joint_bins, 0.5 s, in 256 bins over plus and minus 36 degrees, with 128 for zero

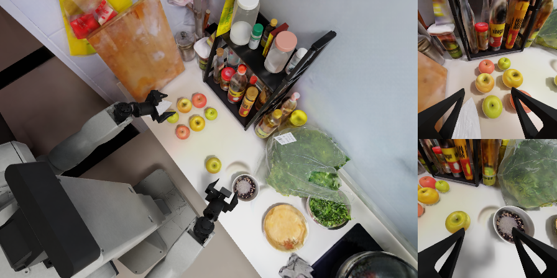R joints 30 -11 8 127 -2 -37 8, 418 -139 126, 80 28 -52, 32 -95 -1, 89. L joints -30 17 12 -125 11 36 16, 441 307 152, 84 -19 -51, -23 -97 -2, 89. Camera 341 -112 1110, 14 18 -97, 79 -62 0

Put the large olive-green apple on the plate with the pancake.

95 108 169 115 136 98 153 253 128 143 132 134 137 128 137 252
